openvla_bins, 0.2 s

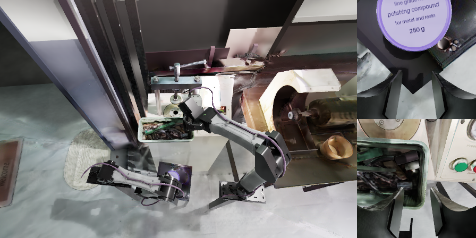R 62 29 928, -10 -8 99, 99 -6 10, 41. L -102 423 1193, 46 3 89, 66 66 -36, 45. Camera 936, 2 -48 -88

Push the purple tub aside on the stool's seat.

128 128 128 128 128 128 124 128 128 129 128 128 128 130
